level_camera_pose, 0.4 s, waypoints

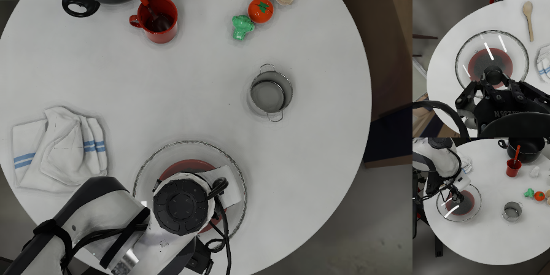R -26 868 -22, 0 100 0, -92 0 40, 46. Camera 979, 1 99 12, 100 -1 0
R493717244500600500408500540046

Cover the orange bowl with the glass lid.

R494719245501600500408500540005
